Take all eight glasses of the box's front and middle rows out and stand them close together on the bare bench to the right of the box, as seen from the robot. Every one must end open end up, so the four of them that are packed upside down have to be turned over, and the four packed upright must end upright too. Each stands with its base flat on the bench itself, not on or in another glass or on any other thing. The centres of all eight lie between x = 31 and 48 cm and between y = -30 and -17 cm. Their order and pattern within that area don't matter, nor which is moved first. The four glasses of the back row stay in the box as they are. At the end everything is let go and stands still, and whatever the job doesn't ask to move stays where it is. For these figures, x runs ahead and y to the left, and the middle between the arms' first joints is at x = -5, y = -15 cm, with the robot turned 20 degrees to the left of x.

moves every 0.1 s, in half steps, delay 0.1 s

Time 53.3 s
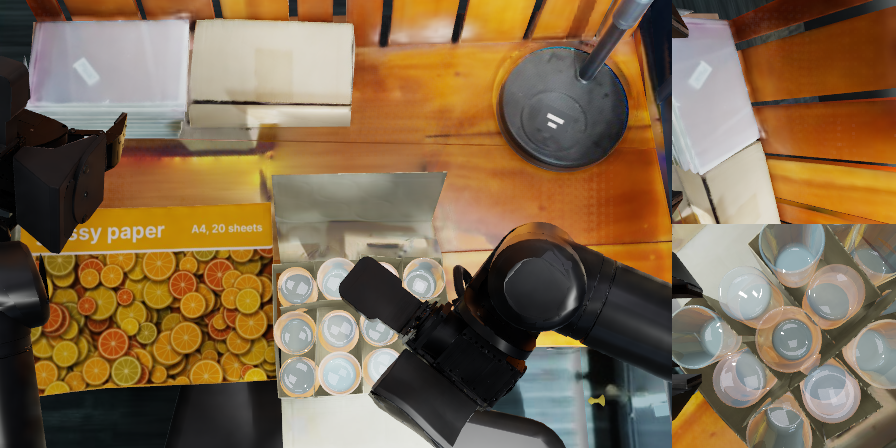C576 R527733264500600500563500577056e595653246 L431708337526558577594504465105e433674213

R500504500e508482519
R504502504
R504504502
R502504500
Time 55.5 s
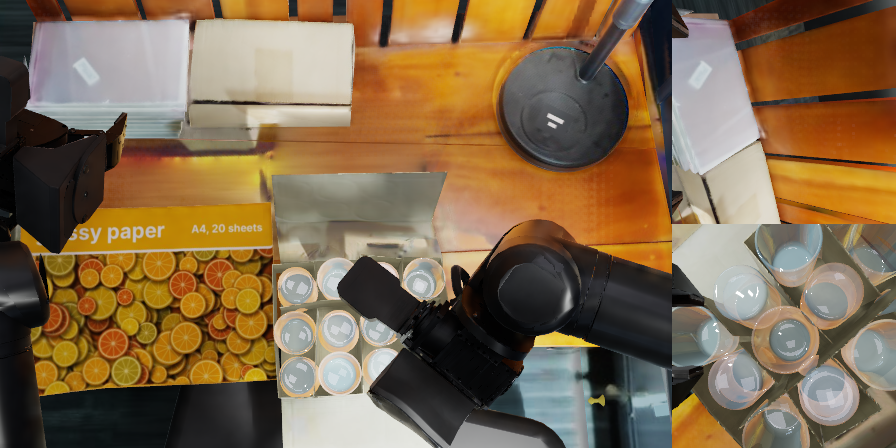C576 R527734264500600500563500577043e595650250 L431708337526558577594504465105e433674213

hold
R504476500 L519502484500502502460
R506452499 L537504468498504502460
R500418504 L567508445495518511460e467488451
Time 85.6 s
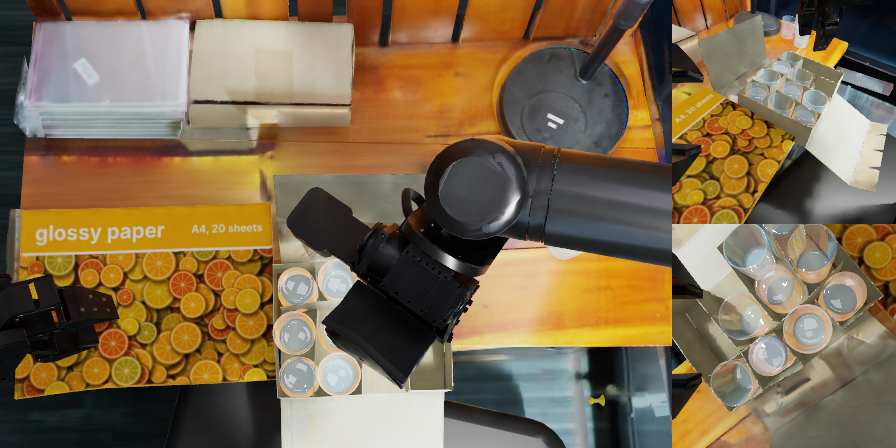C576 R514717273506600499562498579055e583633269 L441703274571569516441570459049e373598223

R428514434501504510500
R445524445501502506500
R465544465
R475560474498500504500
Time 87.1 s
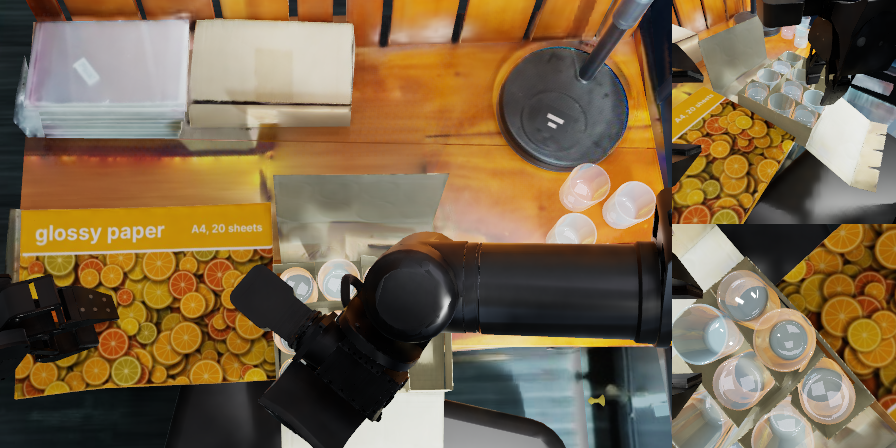C576 R501732262500600500564500577055e575645264 L441703274571569516441570459049e373598223

R498512498
R500514500
R500512500
R500506500
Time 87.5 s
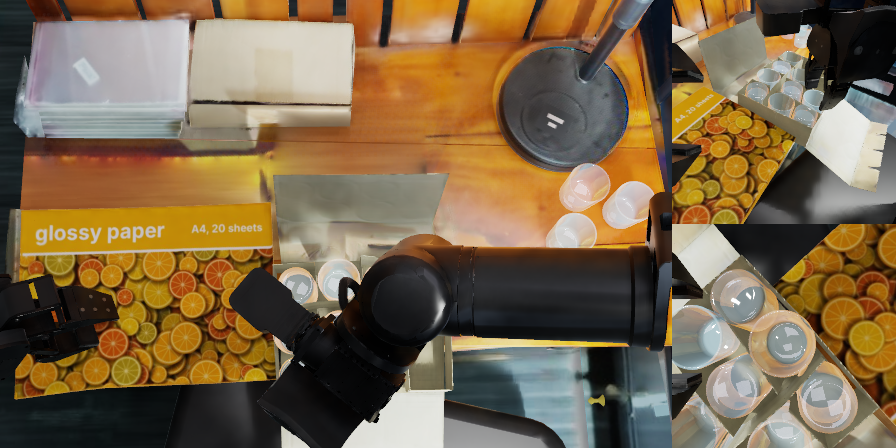C576 R501734262500600500564500577055e574646263 L441703274571569516441570459049e373598223

R498504500
R500506500e497512490
R500506500e497514490
R500504498
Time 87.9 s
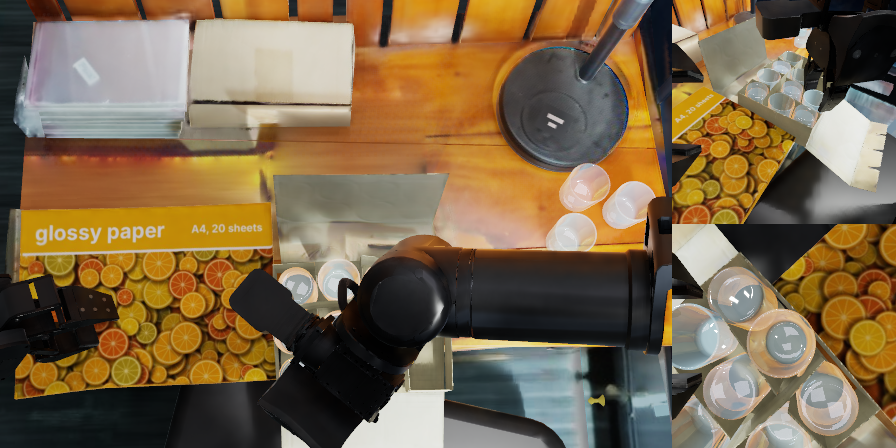C576 R501735261500600500563500577055e574647263 L441703274571569516441570459049e373598223

R500504502
R502506504
R500500500
hold
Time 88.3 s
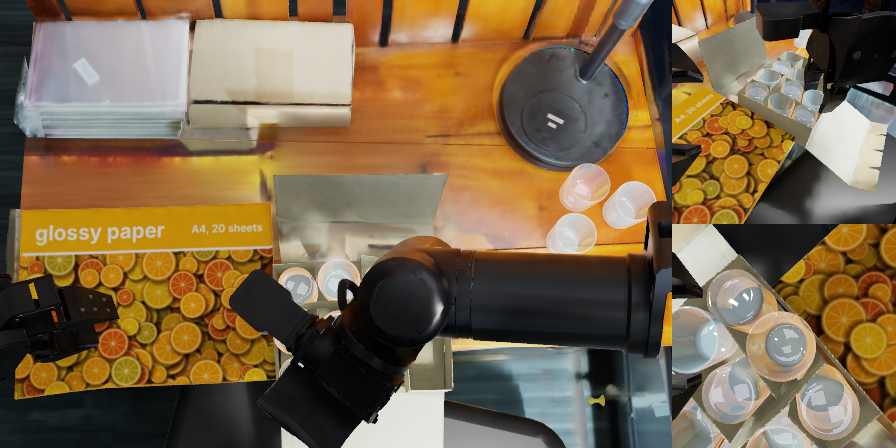C576 R500735261500600500564500577056e574648262 L441703274571569516441570459049e373598223

hold
hold
R498498500
hold
R498498500500500502475
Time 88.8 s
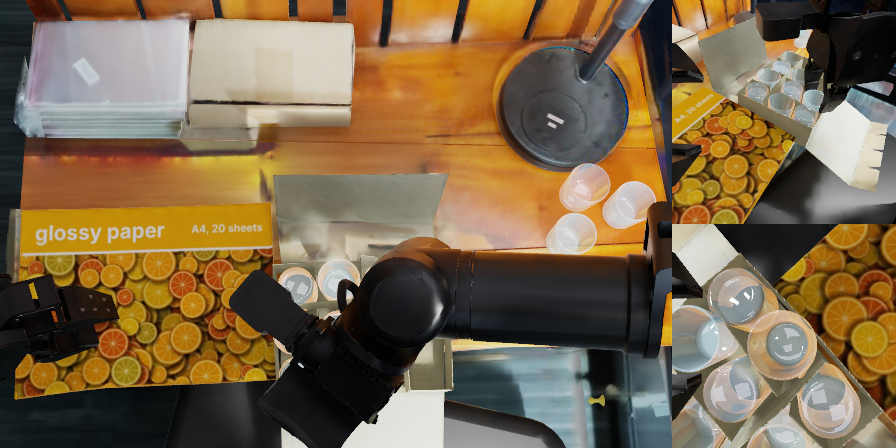C576 R501735261500600500564500577056e574648262 L441703274571569516441570459049e373598223

R498498500500500502475
R502500502500500500483
R502500500500500500488
R502500500500500500488
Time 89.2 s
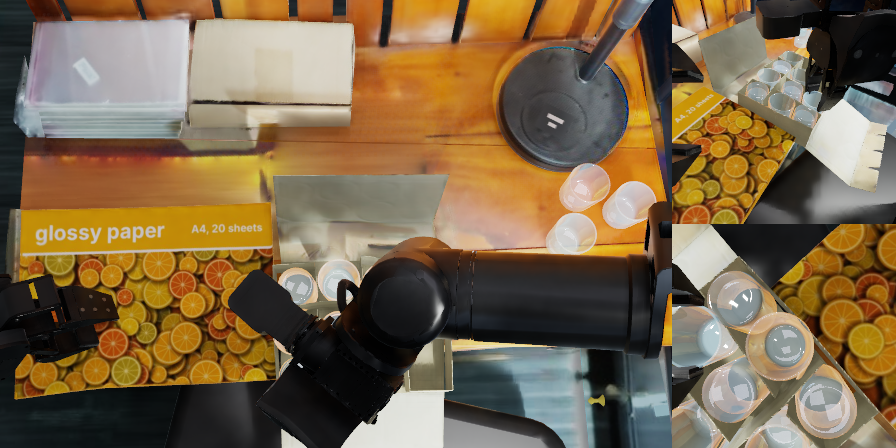C576 R500734261499600500564500577044e575647262 L441703274571569516441570459049e373598223

R502500500500500500488
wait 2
R504476502
R508450501
R500414504
R497392506
R501396514500496502490
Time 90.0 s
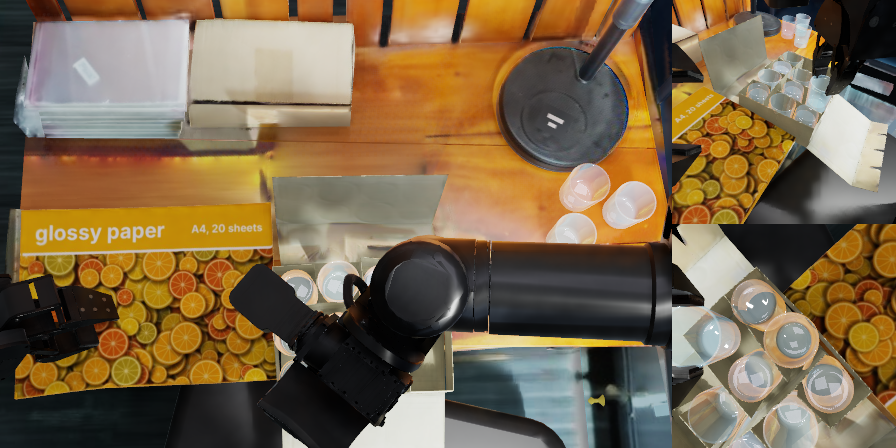C576 R502720260500600499564501577044e578643265 L441703274571569516441570459049e373598223

R510410521502494502490
R530432537504494500490
R545448548502494502490e537422531
R575470569502492500490e552422521
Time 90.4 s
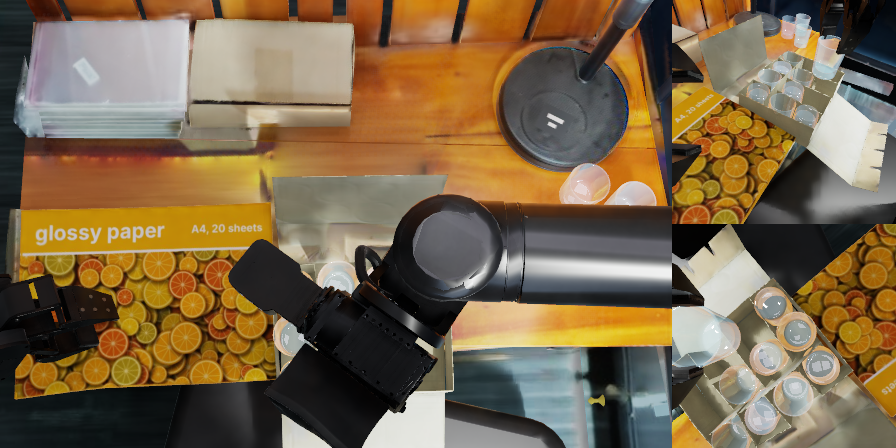C576 R506706264498600497561503579044e584633268 L441703274571569516441570459049e373598223

R599482589506490497490
R609492596504492498490
R612492600504492498490
R612492602504492500490
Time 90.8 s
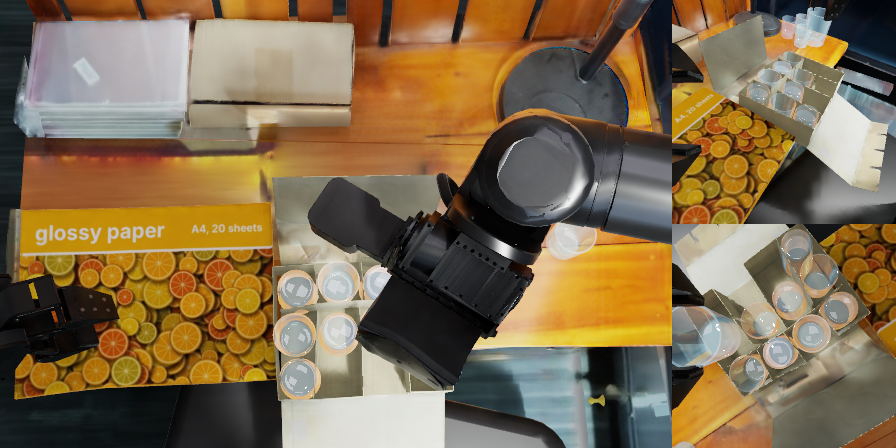C576 R528704282500600499553501585044e595624268 L441703274571569516441570459049e373598223

R610492598502492500490
R605496589502492500490e543468484
R598498585502494502490e547432492
R589508576504490500490e536428497
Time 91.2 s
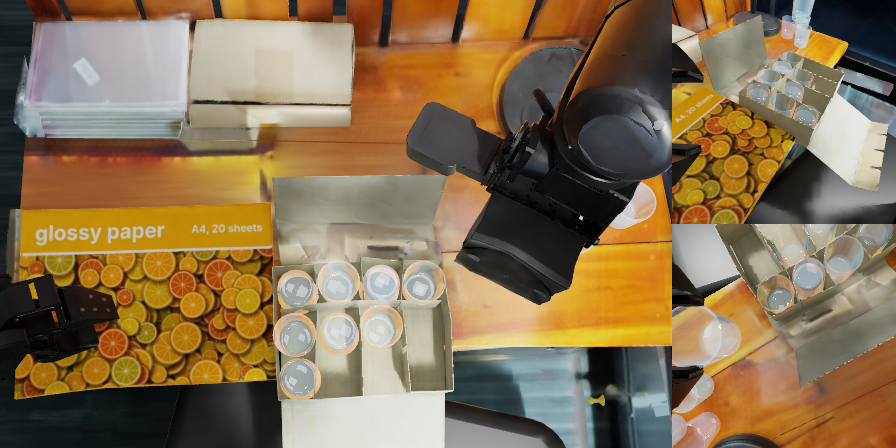C576 R547705298499600498548502588044e603620265 L441703274571569516441570459049e373598223

R587520568504490496490e524442500
R558544537501494494490
R530564517500496498490
R511578505
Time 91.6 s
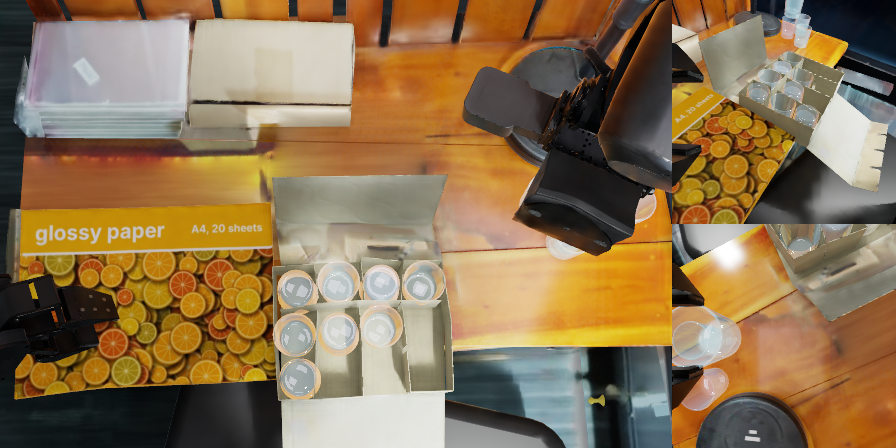C576 R559713308500600500543500590044e605615265 L441703274571569516441570459049e373598223

R504584498
R499584494
R502582496
R502560498
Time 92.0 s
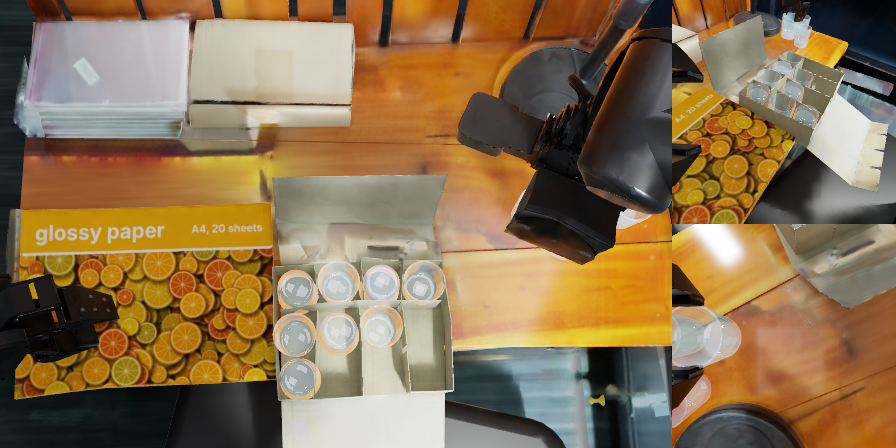C576 R560729308500600500543500590044e602621265 L441703274571569516441570459049e373598223

R500540496
R498518502
R498506502
hold
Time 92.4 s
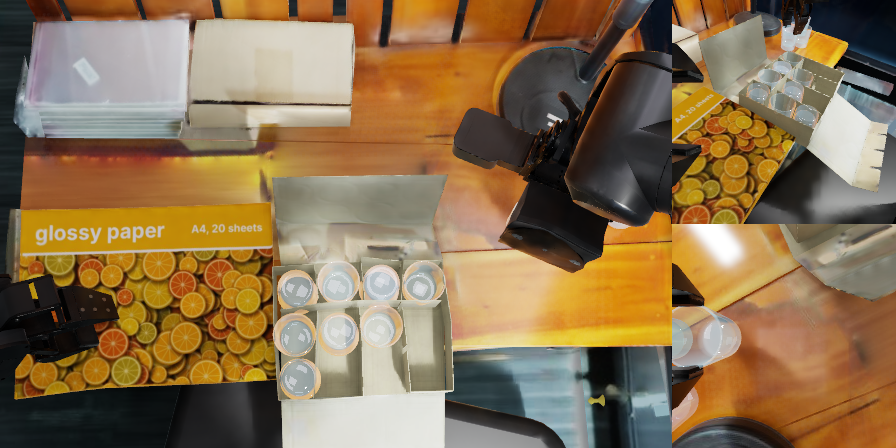C576 R560734307500600499543501590044e600625265 L441703274571569516441570459049e373598223

hold
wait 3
R500500502500500500514
R500500500500500500507
hold
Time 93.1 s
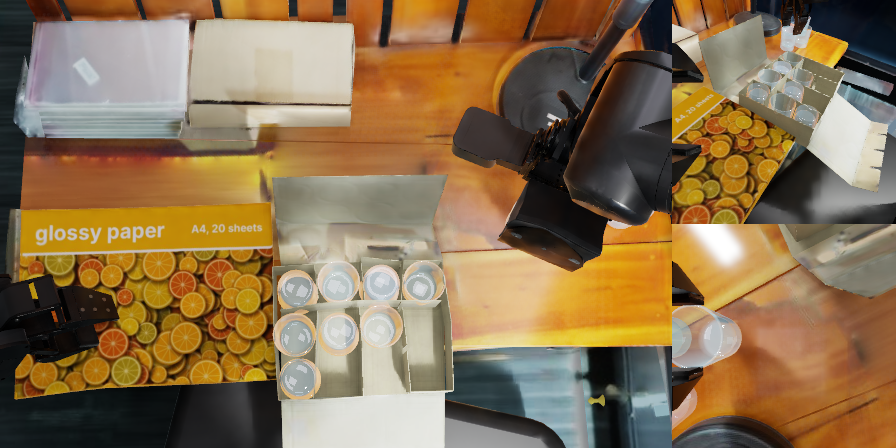C576 R560734308500600499543501590051e600625265 L441703274571569516441570459049e373598223

hold
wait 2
R500476500500500500505
R500450500500500500505
R494428503502502500500
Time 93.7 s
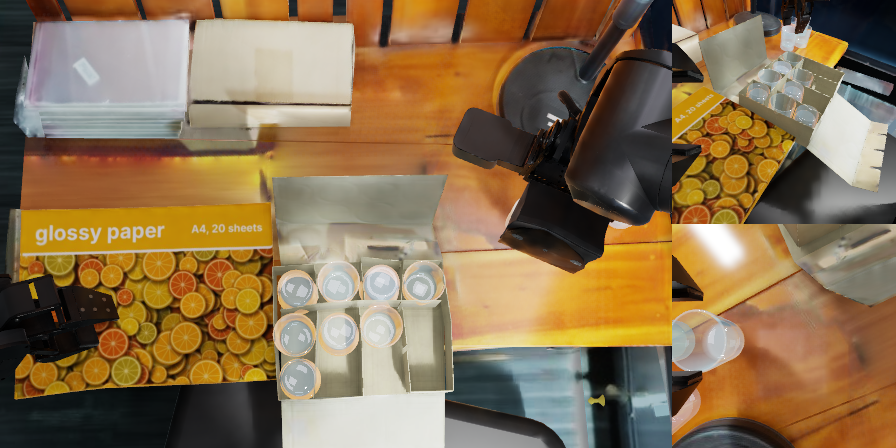C576 R560730307500600499543501590054e601623265 L441703274571569516441570459049e373598223

R488420499502504500500
R469438487502506500500
R456456478502508500500
R427480453500508502500
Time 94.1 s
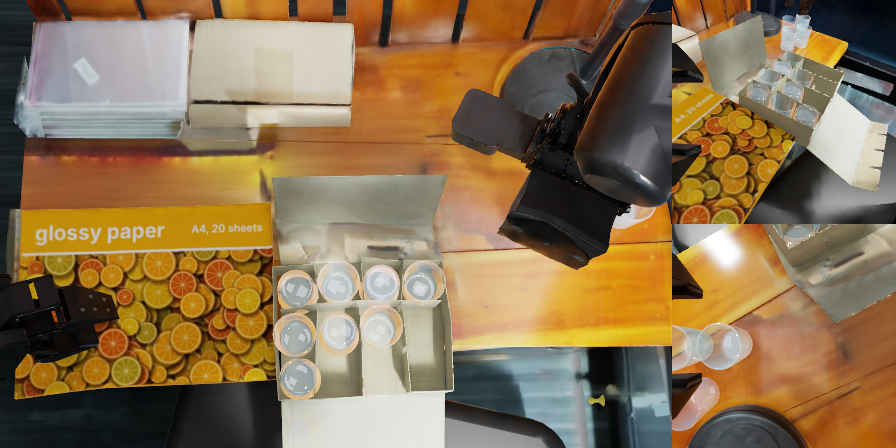C576 R555718304502600500547499588055e602622265 L441703274571569516441570459049e373598223

R406494441500510504500
R386504422496512504500
R380506417496516504500e448554505
R382506415496516504500e449532511
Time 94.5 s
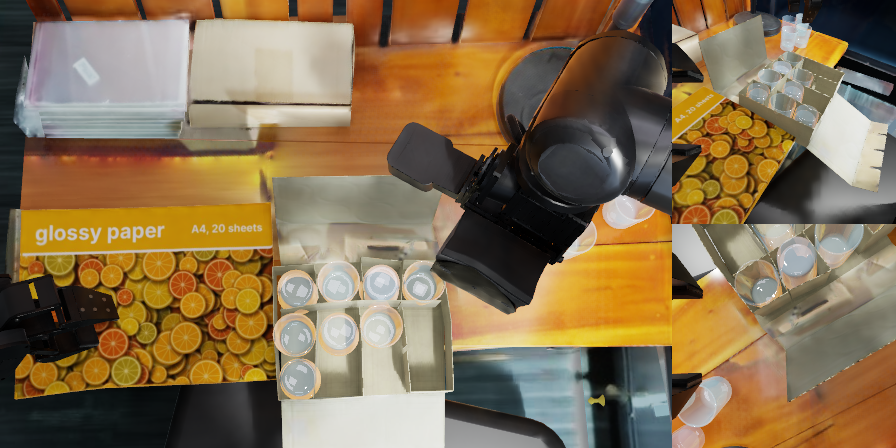C576 R534716291500600501555499583055e595631265 L441703274571569516441570459049e373598223

R396508421498514500500
R420518437498510498500
R435526448496506500500
R459546466
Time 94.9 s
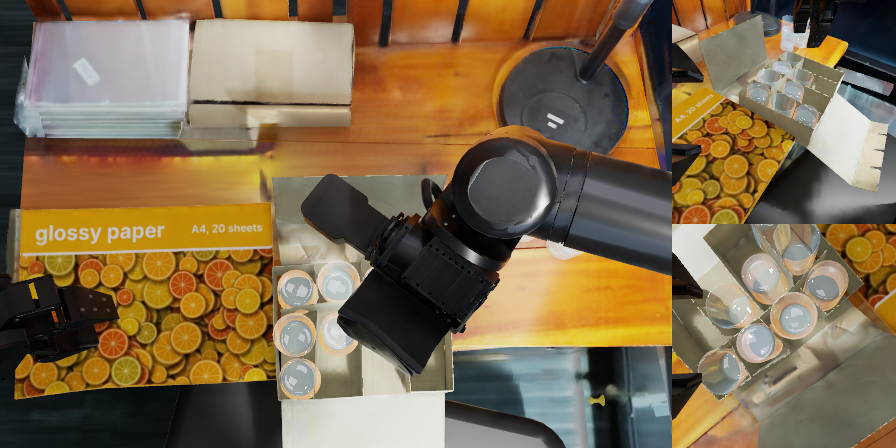C576 R516719279500600501562499578055e587637265 L441703274571569516441570459049e373598223

R476564476498502500500
R491562485
R497550488
R500528496
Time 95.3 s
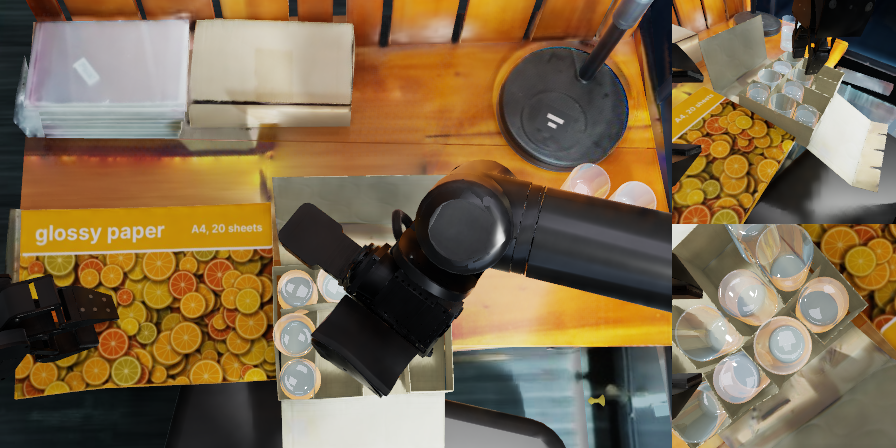C576 R513730276500600500563500578055e582642264 L441703274571569516441570459049e373598223

R500510498
hold
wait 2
R502506498
R501512494
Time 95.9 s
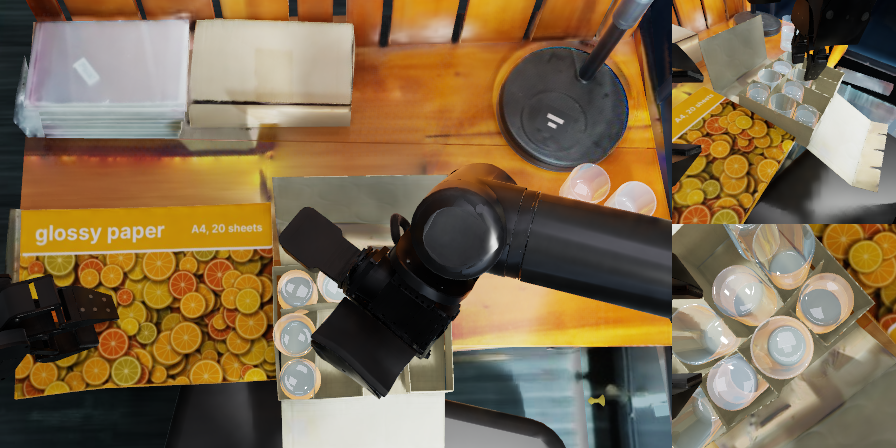C576 R513731276500600500563500578055e581644263 L441703274571569516441570459049e373598223

R503510494500502498500
R504512496
R500514498
R500512496
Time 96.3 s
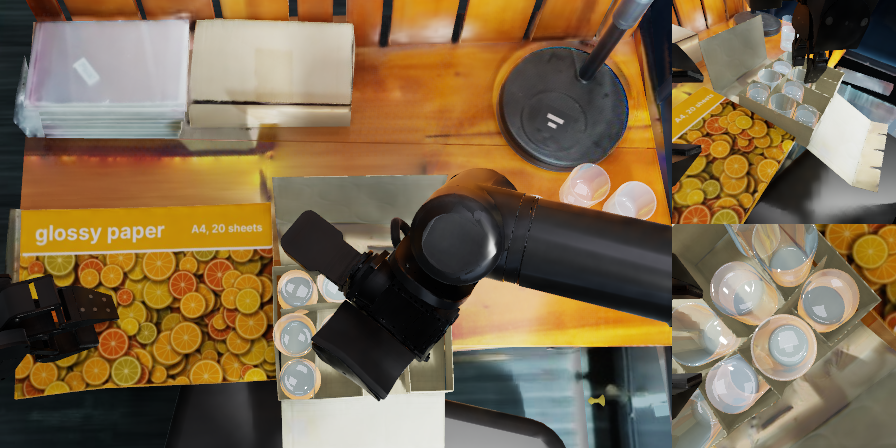C576 R513734276501600500564499577055e581644263 L441703274571569516441570459049e373598223

R500506496
R500504498
R500504500
R500506500
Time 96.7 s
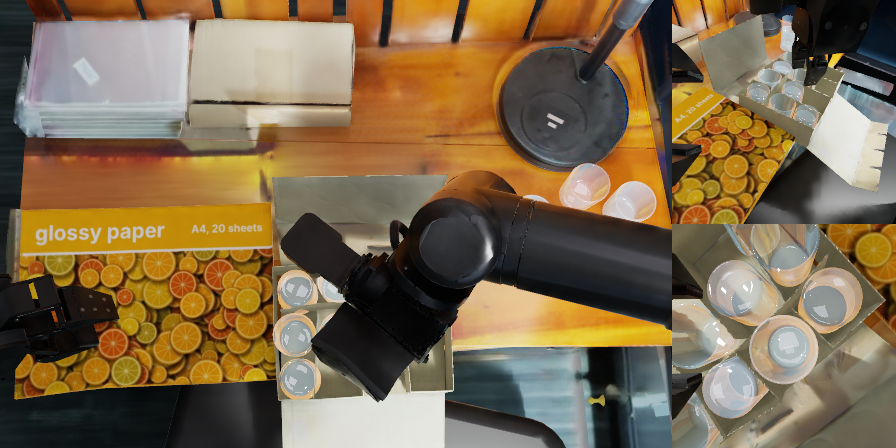C576 R513735275501600500564499577055e581645262 L441703274571569516441570459049e373598223

R500506498
R500506498
R500500500
hold
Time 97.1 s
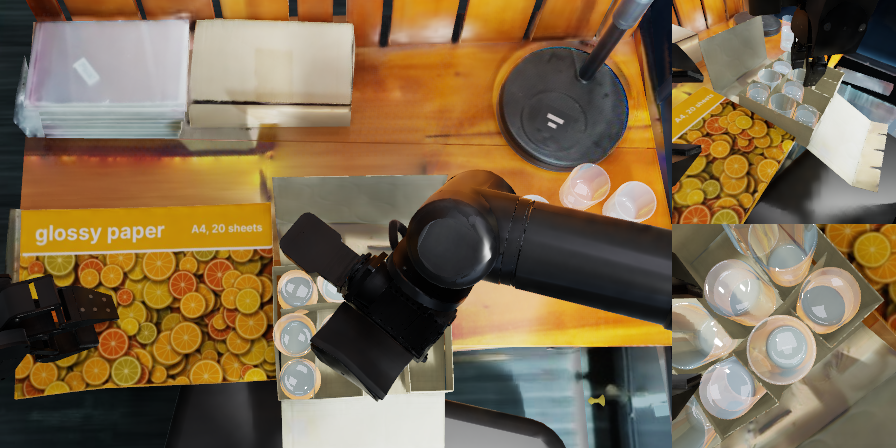C576 R513735276500600500563499577056e581645263 L441703274571569516441570459049e373598223

hold
hold
R500498500
hold
R500498500500500500475
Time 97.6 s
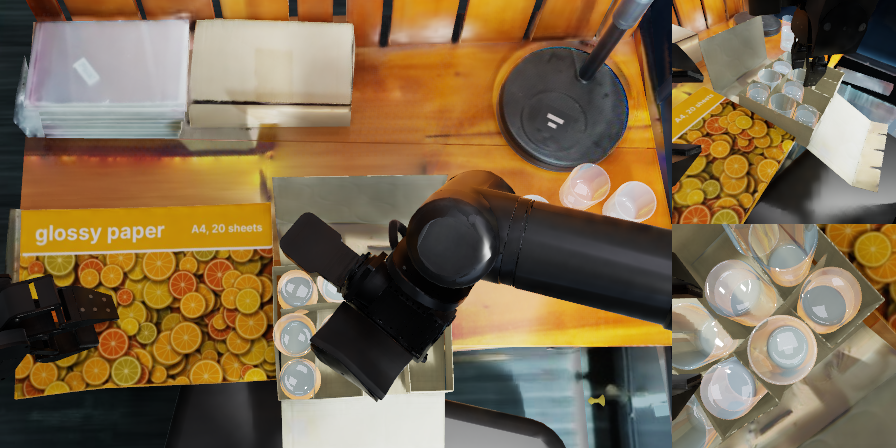C576 R513735275501600500564500577056e580645263 L441703274571569516441570459049e373598223

R500498502500500500475
R500498498500500500483
R500500498500500500488
R500500498500498502488
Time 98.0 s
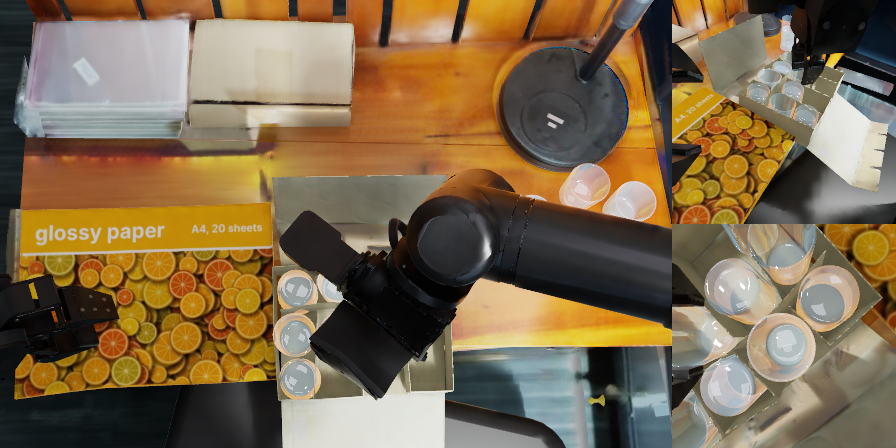C576 R513734276501600500564499577043e581645263 L441703274571569516441570459049e373598223

R500500498500498502488
hold
hold
hold
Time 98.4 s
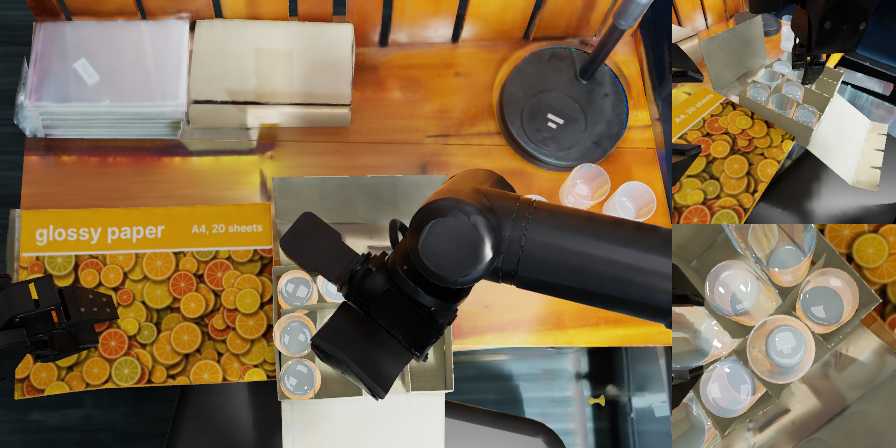C576 R513734276500600501563499577043e581644263 L441703274571569516441570459049e373598223

R498476498
R498454498
R496420504
R499398506
R503400510502496502490
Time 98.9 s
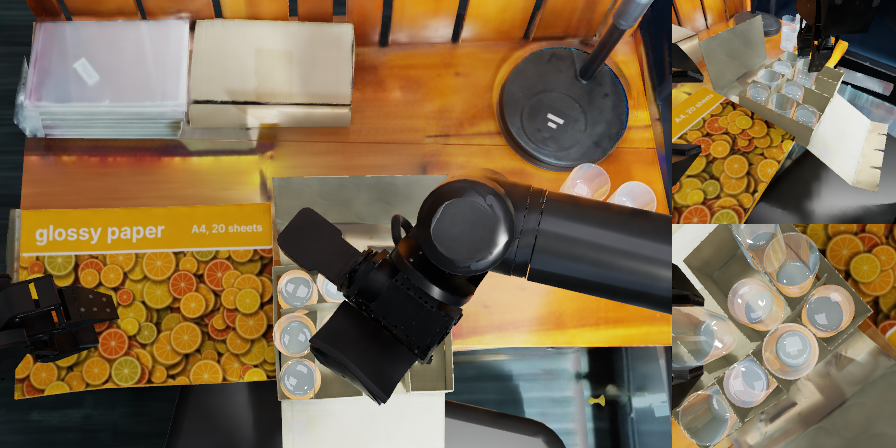C576 R513720274501600499563500577043e584640265 L441703274571569516441570459049e373598223

R509410513502494500490
R532428517502492500490
R548444520502492502490
R579466525502492500490
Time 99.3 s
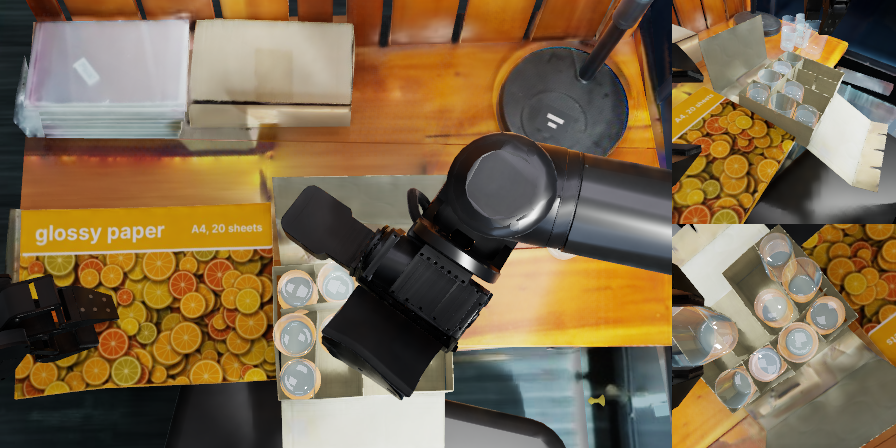C576 R519706276500600499559500581043e591632266 L441703274571569516441570459049e373598223

R599478529502490500490e569456484
R620488535502490500490e578460471 L522506494498498504500
R632490538502488500490 L545512488497498508500
R626496534502488500490 L582518472490490521500
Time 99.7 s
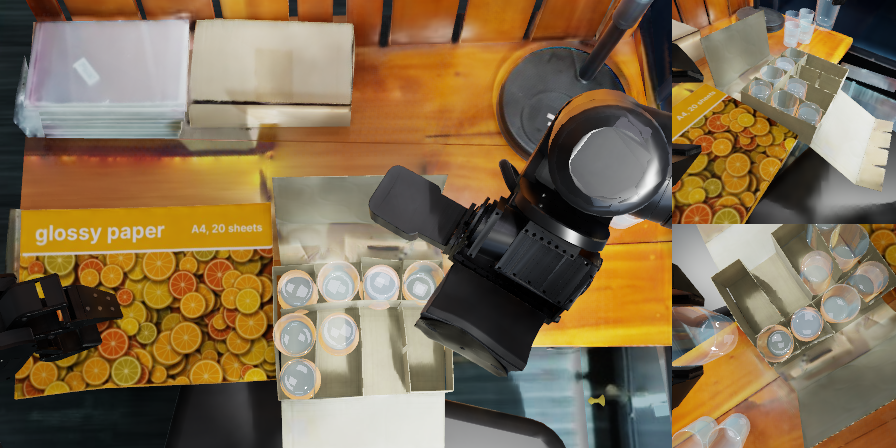C576 R543704282500600499551500586043e605625261 L444704273568572516439567457049e373600225

R611502528502490500490 L599524467483482536500
R582514518502492500490 L624520454479480538500
R566528516502492500490e542458474 L626522456478478540500
R537548505500492500490e521468492 L630520454478478540500
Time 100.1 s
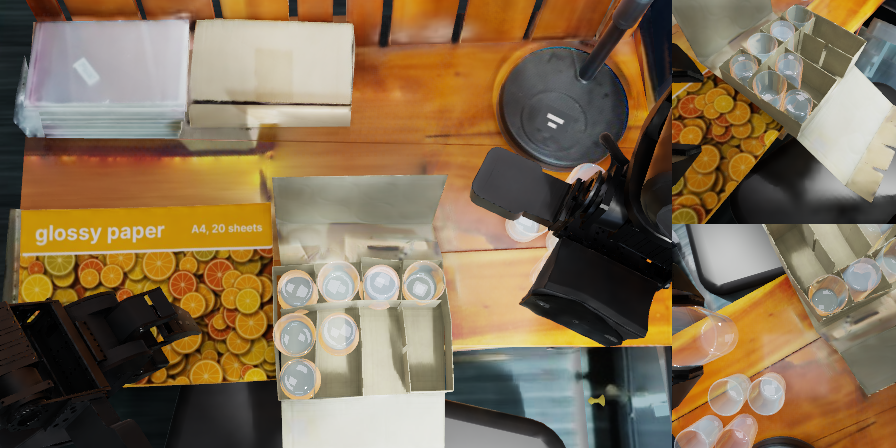C576 R560707287499600500546500589043e615623253 L464712268538592514430538440049e379617232

R526562502500494498490 L628520456478476542500e624722581
R512574497 L611526459479478536500e649694566
R506580497 L593538465481478534500e658648557
R499582492 L558558478486486525500
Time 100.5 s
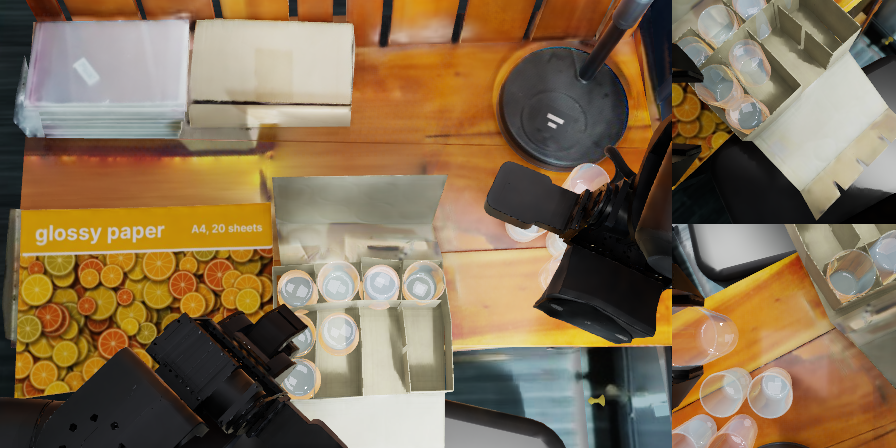C576 R564721288500600501543499590043e616623252 L485717260509600503434508425049e399649245

R499578492 L528574493492492519500
R499558494 L506566499497494512500
R499540494 L500552498
R500520498 L496528498
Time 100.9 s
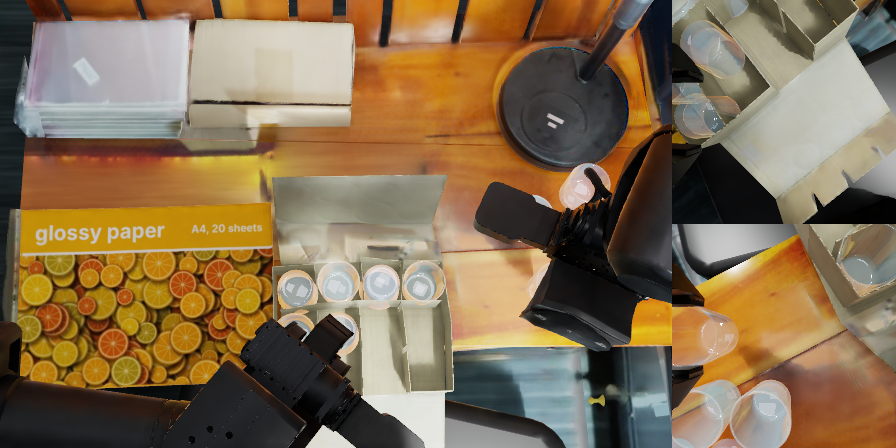C576 R564733287500600500543500590043e613627253 L489730259500600500437501423049e413659248

R500508498 L498508498
hold
hold
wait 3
R500500500500498500514
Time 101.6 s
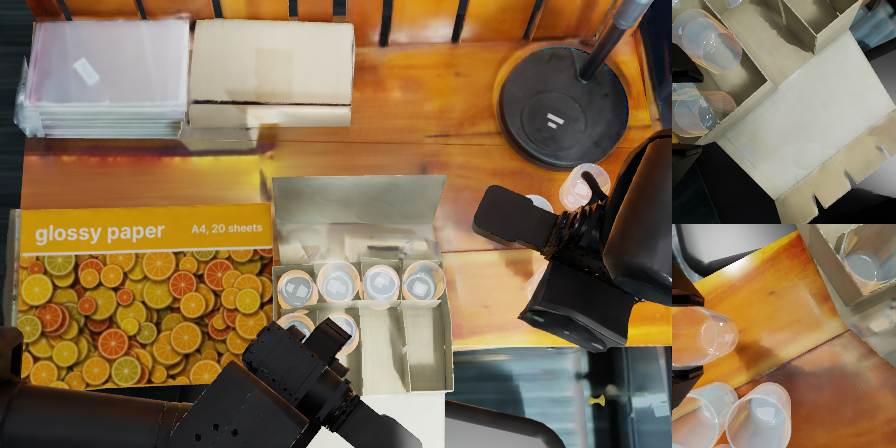C576 R564734287500600500544500590043e612628253 L489731259500600500437500423049e413659247

R500500500500498500507
hold
hold
hold
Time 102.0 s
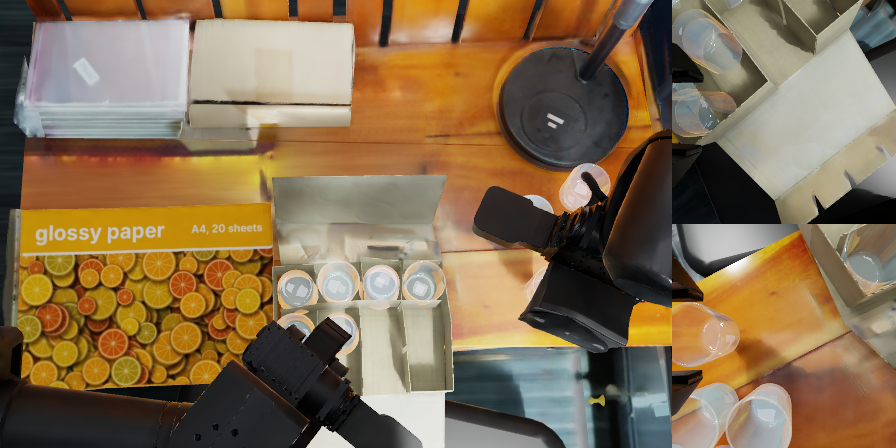C576 R564734287500600500543500590051e613627253 L489731259500600500437500423049e413659247

hold
R498478500
R498456500
R501442506
R503440508
R503464506
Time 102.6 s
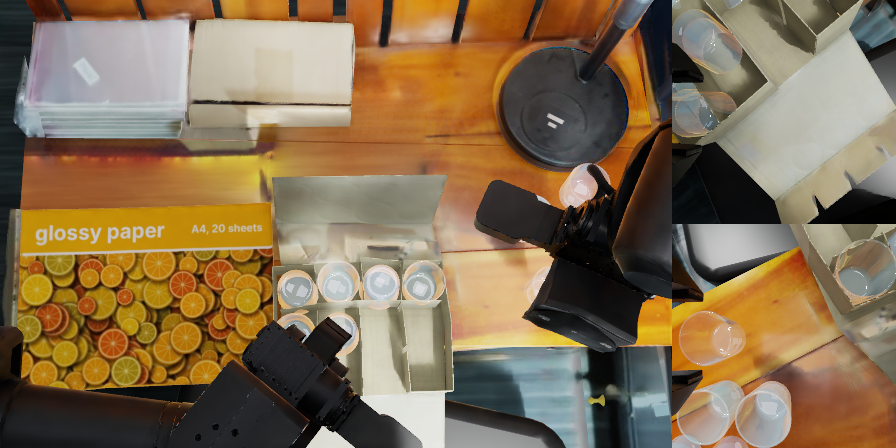C576 R563724286500600499542501591051e614625253 L489731259500600500437500423049e413659247

R503486506
R504498500
hold
hold
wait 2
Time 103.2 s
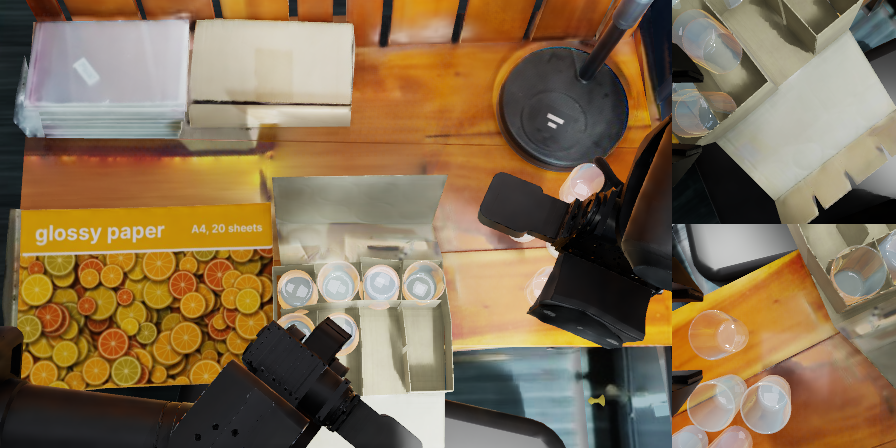C576 R564723287500600500543500590051e615623252 L489731259500600500437500423049e413660247

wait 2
L500506500
L500512500
L498516498
L498516498
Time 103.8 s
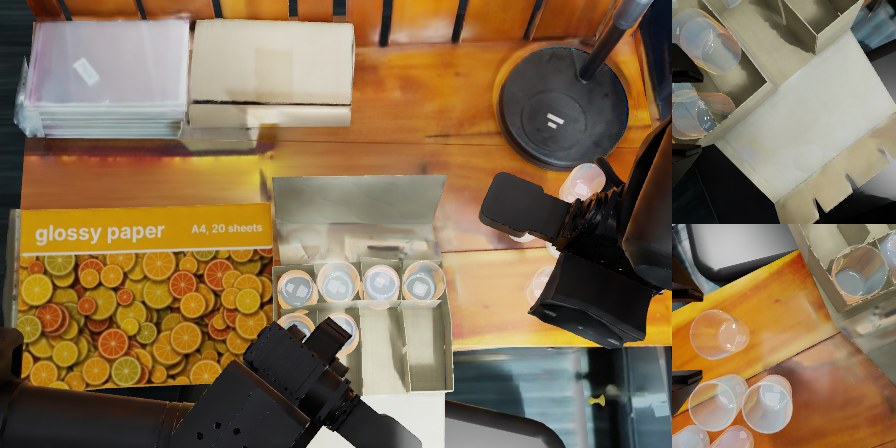C576 R564723287500600500543500590051e615623252 L489733259500600501437501423049e413660247

L498512498
L500508498
L500504500
L500504498
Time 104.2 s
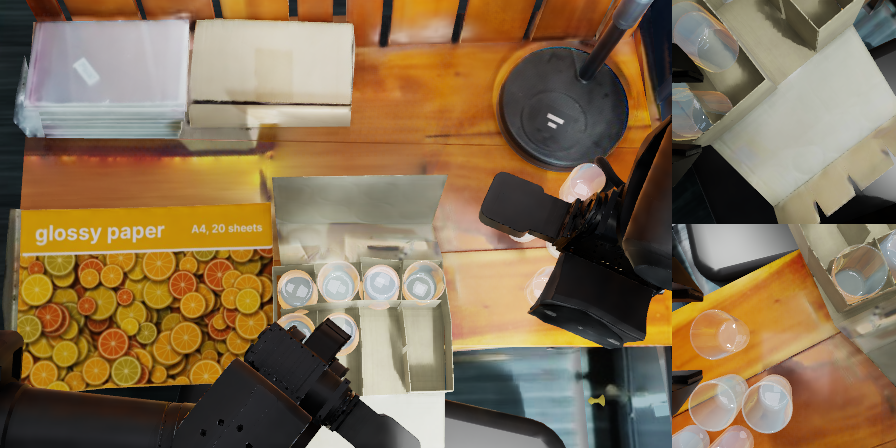C576 R564723287500600500543500590051e615623252 L489734259500600500437500423049e413660246

L500504498
L500504498
L500504498
L500504498
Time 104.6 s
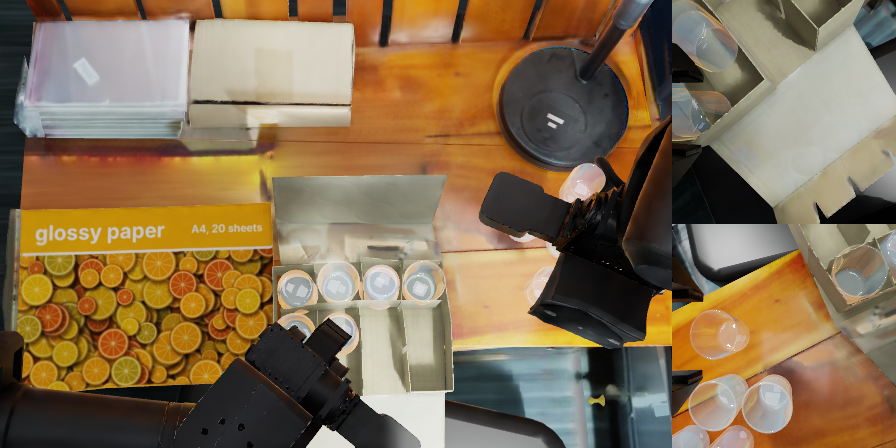C576 R564723287500600500543500590050e615623252 L489735259500600500437500423049e413660246

L500500500
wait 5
L500498498500500500476
L500498500500500500476
L500500500502500500483
L500500502502500500488
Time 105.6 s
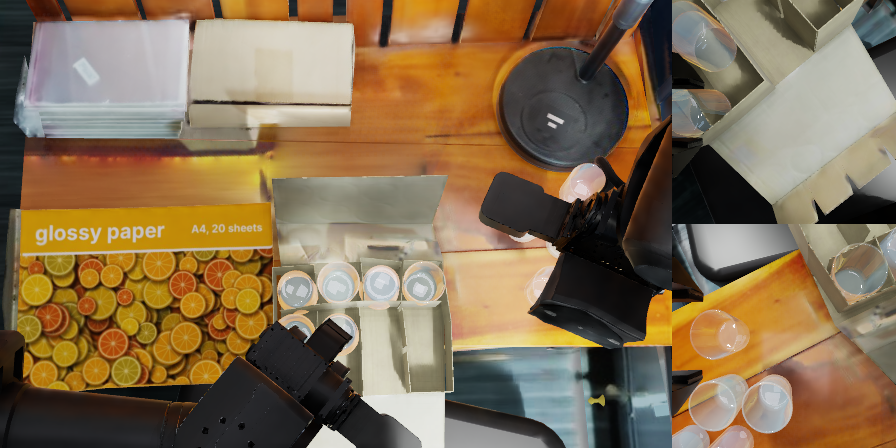C576 R564723287500600500543500590051e615623252 L489735259500600500437500423038e414660246

L500500500500500500488
L500500500500500500488
hold
L498476500
L498452498
